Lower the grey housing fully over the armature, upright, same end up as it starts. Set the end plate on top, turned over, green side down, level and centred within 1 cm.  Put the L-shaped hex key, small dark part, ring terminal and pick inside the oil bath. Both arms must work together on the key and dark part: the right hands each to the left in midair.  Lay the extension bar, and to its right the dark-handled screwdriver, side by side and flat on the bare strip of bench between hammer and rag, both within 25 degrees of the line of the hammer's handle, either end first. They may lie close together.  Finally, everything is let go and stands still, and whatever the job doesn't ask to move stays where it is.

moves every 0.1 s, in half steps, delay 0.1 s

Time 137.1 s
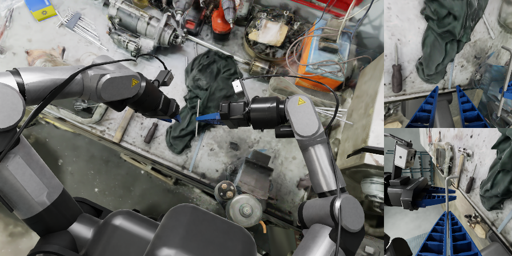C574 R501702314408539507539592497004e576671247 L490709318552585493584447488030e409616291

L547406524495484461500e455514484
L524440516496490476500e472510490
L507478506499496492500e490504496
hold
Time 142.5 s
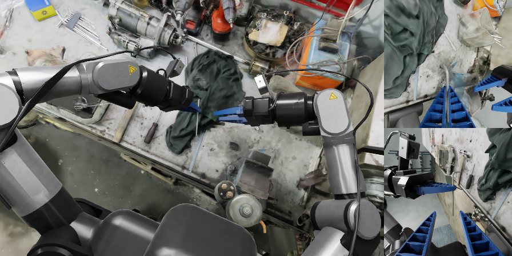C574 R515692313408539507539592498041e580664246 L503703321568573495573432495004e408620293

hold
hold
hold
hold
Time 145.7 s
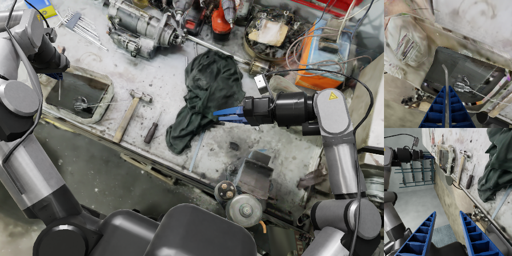C574 R515692313408539507539592498041e580664246 L386723356493600499599507510004e404636298

L502530499
L502530499
L502530499
L500530500
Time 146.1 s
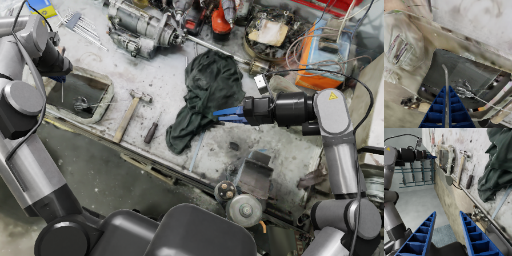C574 R515692313408539507539592498041e580664246 L387729356494600499599506510004e404638299

L500528500
L500518500
L500518500
L501524502
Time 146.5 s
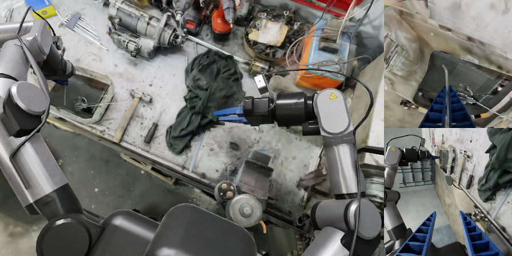C574 R515692313408539507539592498041e580664246 L387734356494600499599506510004e405641300

L500528500
L500530500
L500530500
L500528500
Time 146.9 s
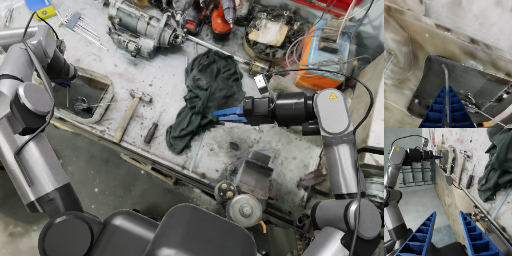C574 R515692313408539507539592498041e580664246 L387740356494600499599506510004e405644300

L500528500
L500518500
L500506500500500500516
L499500503502500499516
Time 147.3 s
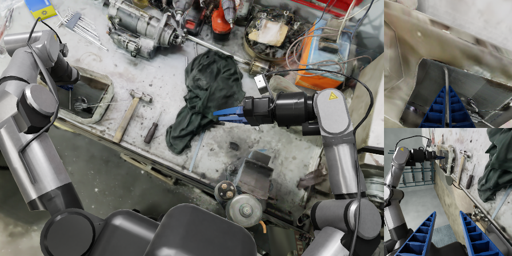C574 R515692313408539507539592498041e580664246 L387743356493600499599507510008e406647301

L501500502502500499511
hold
hold
hold
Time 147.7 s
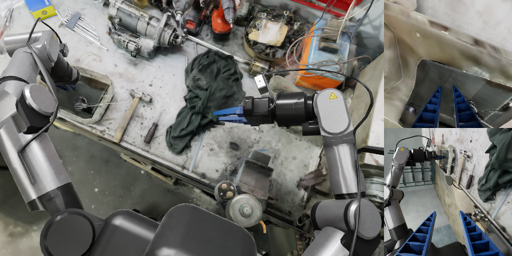C574 R515692313408539507539592498041e580664246 L387743356494600500599506510019e405646301

hold
L500458500500500500505
L503418497499500498505
L518406486500500494537
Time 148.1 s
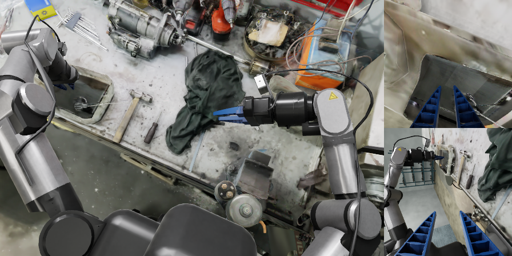C574 R515692313408539507539592498041e580664246 L387735355494600499599506510023e404642299

L531416470497500493534
L524452479498502494520
L512484497
L501500497
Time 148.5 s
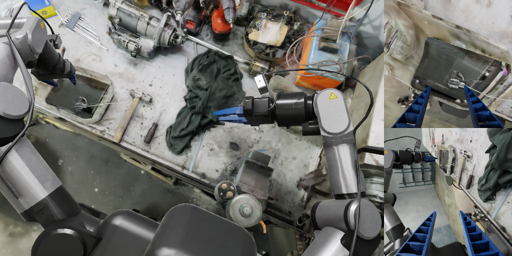C574 R515692313408539507539592498041e580664246 L391724352498600498599503510057e401632295

hold
hold
R495512498501496493500e495496504
R481542486504486479500e486490514
R464580471510470461500e474484526
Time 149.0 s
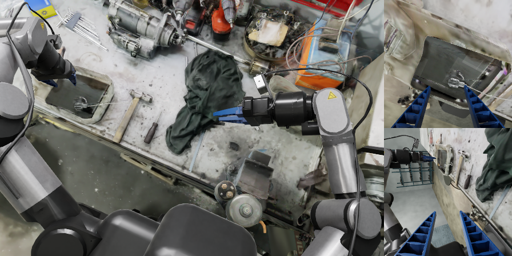C574 R514696312411545504545589501041e579662247 L391725352497600498599503510057e401632295

R464612461517456446500e462476535
R482628456523446434500e455468538
R511630459526438427500e450462536
R541620468526432422500e445460535
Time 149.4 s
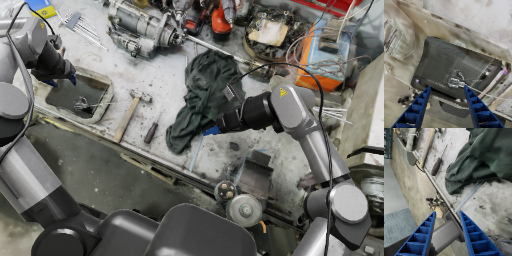C574 R512722304444582486574557536041e571657254 L391725352497600498599503510057e401632295

R567596483527432424500e444458532
R582568499523434430500e450460525
R584542511518442439500e454466519
R567522516513456453500e464474513
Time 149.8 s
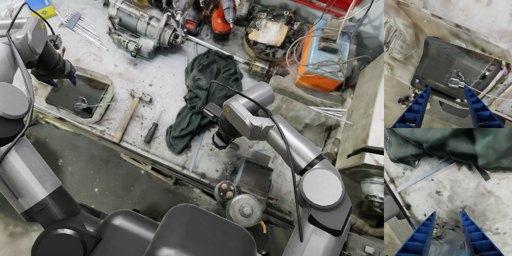C574 R528738303499599489563510577041e561650259 L391725352497600498599503510057e401632295

R542508513506474474500e479484507
R515502505503490490500e491494504
hold
hold
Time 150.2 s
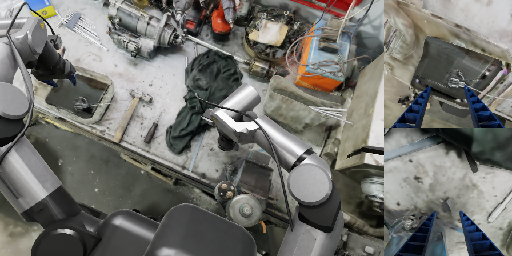C574 R533739305511599493555500584041e558647260 L391725352497600498599503510057e401632295

hold
hold
R503512501500498500500
R503524501500496500500
R503532497497496499500
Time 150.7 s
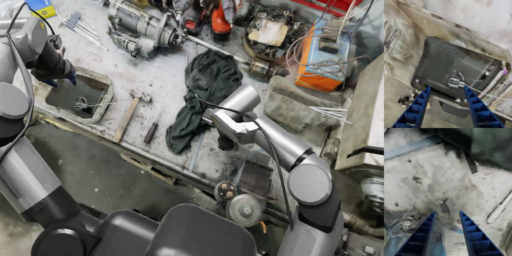C574 R534741306511599493554499584041e557648260 L391725352497600498599503510057e401632295

R502532495497494499500
R500532496
R500524496500496500500
R498512496500498500460
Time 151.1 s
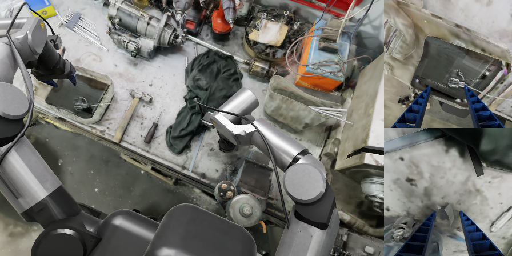C574 R534746305512599493551499586041e557651261 L391725352497600498599503510057e401632295

R498506496498500501460
R499504498498500501474
R498504496498500501476
R496504495498500501476
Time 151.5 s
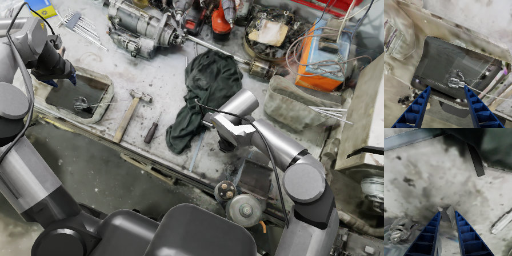C574 R535747306512599493551499586025e557650260 L391725352497600498599503510057e401632295

R496504495498500501476
R494472502503498501490
R492440507505498502490
R488428535515496505490
R484436552523494504490
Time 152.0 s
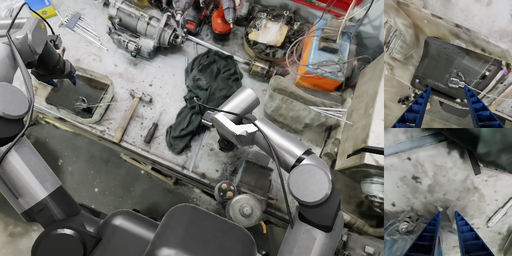C574 R533738308511599498550497587025e558647260 L391725352497600498599503510057e401632295

R490464532514496503490e498466496
R496486512e496480500
R506496504
R502496504
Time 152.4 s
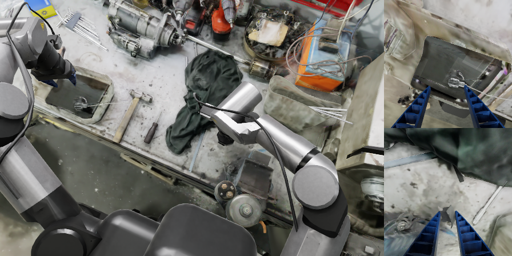C574 R532734312509600504548492587025e559642259 L391725352497600498599503510057e401632295

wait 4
R487502495498500505490e502504499
R452508483492502523490e510518498
R405508470483504548490e520540496
R373494465477506570490e529560492
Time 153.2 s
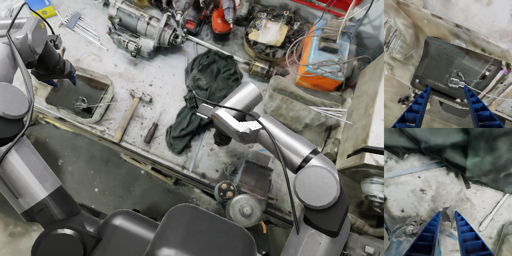C574 R521734308492600497548506587025e561646259 L391725352497600498599503510057e401632295

R359466473477508587490e538574487
R368428494483514600490e543582478
R399392522489522606490e545586468
R445368551498530605490e542586461
